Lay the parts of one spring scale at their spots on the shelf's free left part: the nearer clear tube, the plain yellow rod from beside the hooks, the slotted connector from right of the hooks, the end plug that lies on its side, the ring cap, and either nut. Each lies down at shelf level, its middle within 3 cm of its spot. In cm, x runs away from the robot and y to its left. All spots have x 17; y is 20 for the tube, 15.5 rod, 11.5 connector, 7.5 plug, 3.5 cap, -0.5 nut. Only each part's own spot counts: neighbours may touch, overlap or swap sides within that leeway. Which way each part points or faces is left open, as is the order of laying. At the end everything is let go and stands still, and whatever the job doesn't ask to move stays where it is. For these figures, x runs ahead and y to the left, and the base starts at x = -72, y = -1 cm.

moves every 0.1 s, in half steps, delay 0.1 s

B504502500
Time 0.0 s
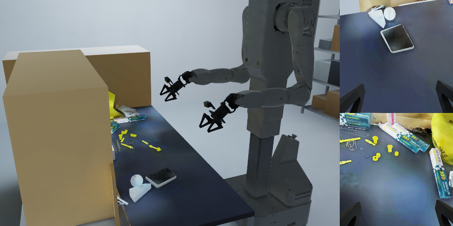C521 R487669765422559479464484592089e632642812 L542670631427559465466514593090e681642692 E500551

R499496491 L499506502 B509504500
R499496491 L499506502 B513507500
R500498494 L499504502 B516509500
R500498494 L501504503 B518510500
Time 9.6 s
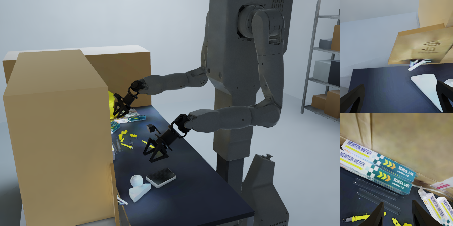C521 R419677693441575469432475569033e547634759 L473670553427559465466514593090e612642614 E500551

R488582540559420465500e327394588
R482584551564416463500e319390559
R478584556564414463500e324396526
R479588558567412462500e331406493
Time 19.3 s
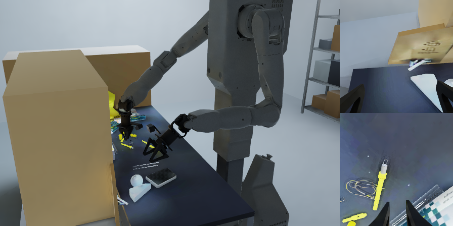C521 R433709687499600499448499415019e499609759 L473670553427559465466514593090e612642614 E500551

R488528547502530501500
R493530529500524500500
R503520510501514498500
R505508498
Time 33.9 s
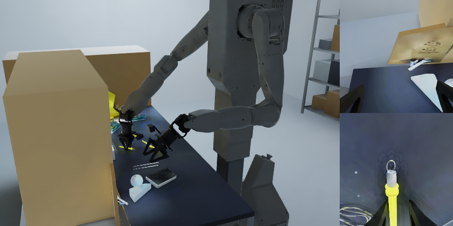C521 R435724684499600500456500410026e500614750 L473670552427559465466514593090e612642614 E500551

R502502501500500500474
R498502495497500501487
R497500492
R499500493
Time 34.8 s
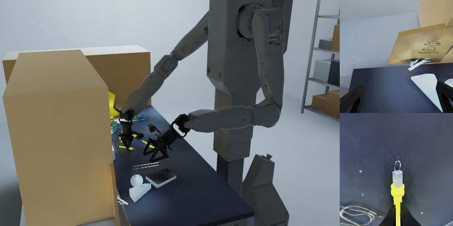C521 R435724684499600500457500410005e500613751 L473670553427559465466514593090e612642614 E500551

R499434504
R490454513
R490482513
R494496509
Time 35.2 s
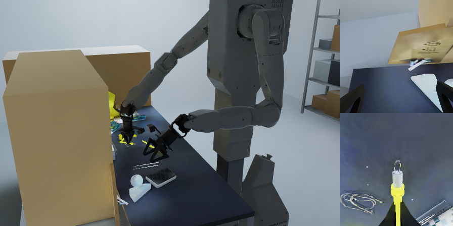C521 R435715684499600499457499410005e499611756 L473670553427559465466514593090e612642614 E500551

R499498504
hold
hold
hold
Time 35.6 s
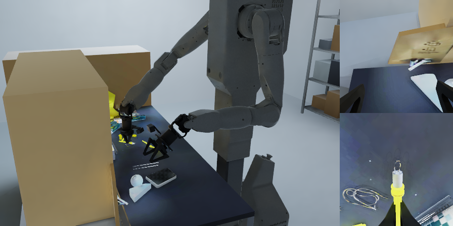C521 R435715685499600500456500410005e499610757 L473670553427559465466514593090e612642614 E500551

hold
hold
R508490486500492500496
R516480472500482500496
R534480438500470500496
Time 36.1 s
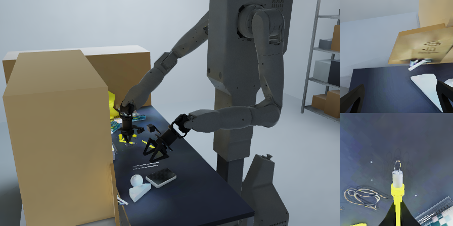C521 R437714682500600501461500408005e499610756 L473670553427559465466514593090e612642614 E500551

R546482413500462500496
R560490388498456499496
R569494372496452499496
R567500376498452499496
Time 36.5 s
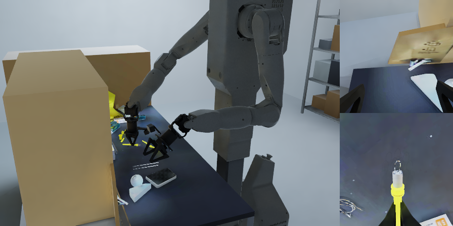C521 R446712667499600501484501401005e498611750 L473670553427559465466514593090e612642614 E500551

R562502383498452499496
R552512398498456499496
R542522411498460499496
R528536442500468500496
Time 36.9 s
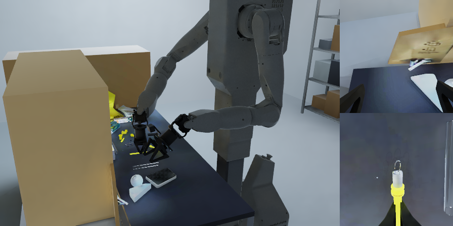C521 R460715643500600500521500402005e497614735 L473670553427559465466514593090e612642614 E500551

R519546464500474500496
R505542487502486501496
R497534503
R497522503
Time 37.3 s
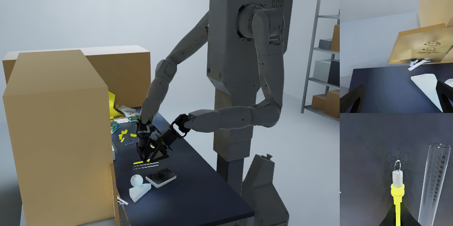C521 R463722638500600500532500405005e498616727 L473670553427559465466514593090e612642614 E500551

R499516502
R501508503501500498517
R502504501499500497517
R502502501499500497514
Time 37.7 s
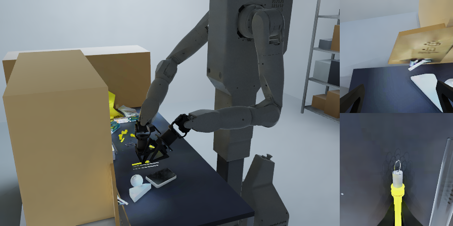C521 R461724639499600501531501405013e498616726 L473670553427559465466514593090e612642614 E500551

hold
hold
hold
hold
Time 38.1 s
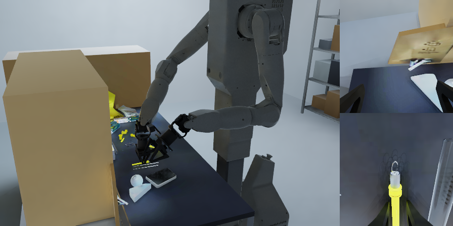C521 R461724639500600500531500405021e498616726 L473670553427559465466514593090e612642614 E500551

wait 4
R500482500
R501462498
R490442515499510502508
R472436543499522502508
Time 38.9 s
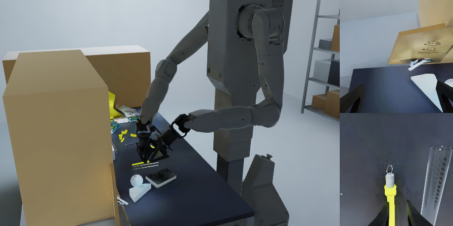C521 R464720638501600500531500405022e498615728 L473670553427559465466514593090e612642614 E500551

R452454571501538503505
R446478592501546503500
R450494596502554501500
R460504598503558499500
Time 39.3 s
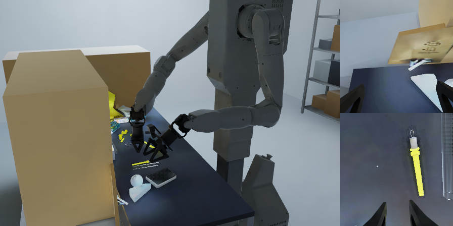C521 R452709652499600498499498400027e497612742 L473670553427559465466514593090e612642614 E500551

R464508595503562499500
R462508595502566501500
R459504591502570501500
R460504589503572499500
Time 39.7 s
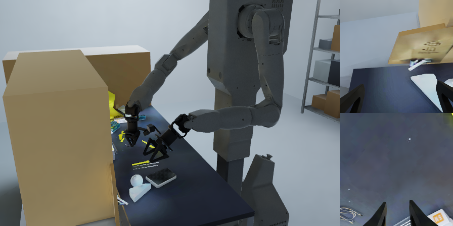C521 R444710668499600499459499409027e500613751 L473670553427559465466514593090e612642614 E500551

R459506591503574499500
R459508596502574501500
R462510595503572499500
R462512595503568499500
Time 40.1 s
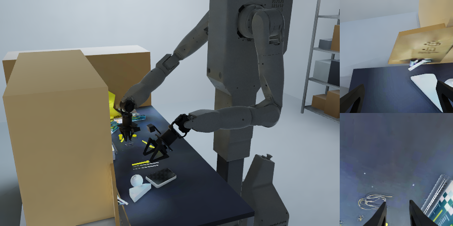C521 R435709684499600500418499442027e503613758 L473670553427559465466514593090e612642614 E500551

R462512590502564501500
R463512586500562500500
R469518578501556498500
R474524569503550499500
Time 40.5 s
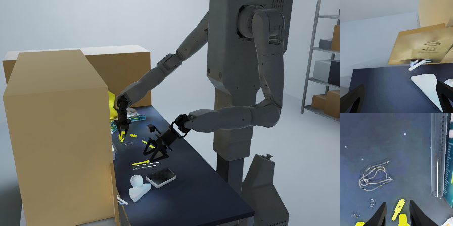C521 R425711703499600499401499489027e506614761 L473670552427559465466514593090e612642614 E500551

R487530544503540499500
R493532527503532499500
R503522503501516498500
R508510490
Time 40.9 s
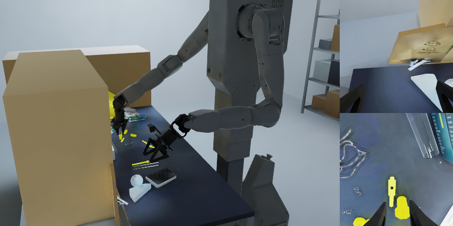C521 R421715712498600502401498511027e508616761 L473670552427559465466514593090e612642614 E500551

R504502495e507508494
Re508508497
R504504501
R503502497
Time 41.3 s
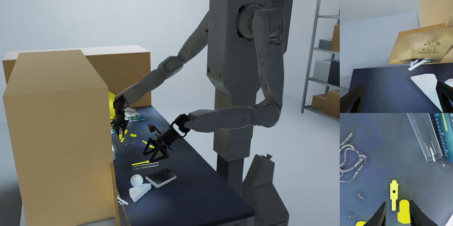C521 R422716711499600502401498512027e509617759 L473670552427559465466514593090e612642614 E500551

hold
hold
hold
hold
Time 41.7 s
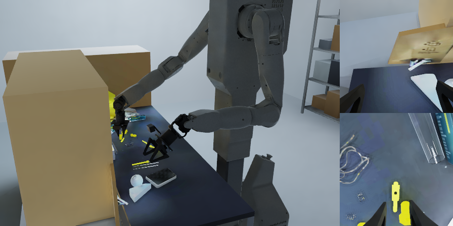C521 R422716711499600501401499512027e509617759 L473670552427559465466514593090e612642614 E500551

hold
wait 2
R500506500500504500500
R503512499498508499500
R505516498498508499500
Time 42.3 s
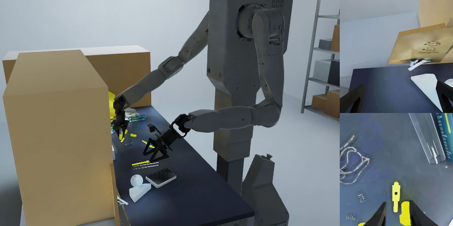C521 R422716710499600501401499514027e509618758 L473670552427559465466514593090e612642614 E500551

R506520500
R504520501
R500514500
R498514499
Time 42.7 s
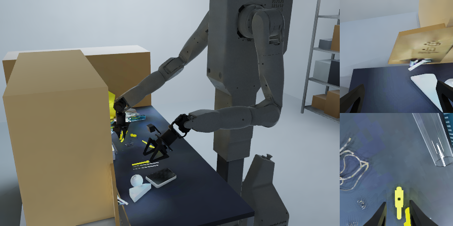C521 R423719711500600501401500517027e510619757 L473670552427559465466514593090e612642614 E500551

R496514499
R498514499
R498514499
R499514497
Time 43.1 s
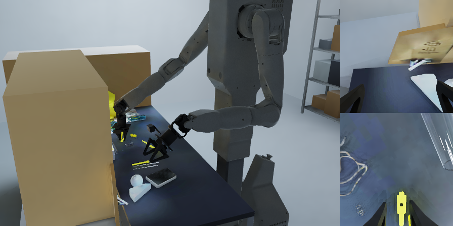C521 R424723711500600501401500517027e510620755 L473670552427559465466514593090e612642614 E500551

R498510499
R497510497
R494510498
R500500500500500500500
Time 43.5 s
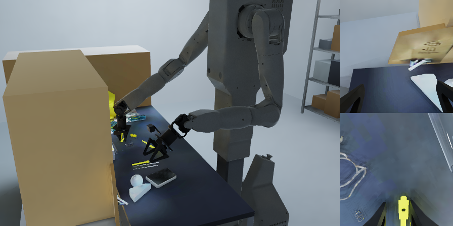C521 R424725711502600501402502518028e510620754 L473670552427559465466514593090e612642614 E500551

R500500500500500500500
hold
hold
hold
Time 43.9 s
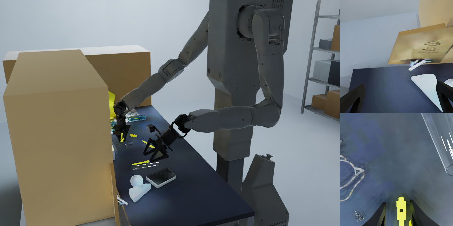C521 R424724711501600501402501518028e510620753 L473670552427559465466514593090e612642614 E500551

hold
R499500502500500500472
R499500502500500500472
R500500500500500500486
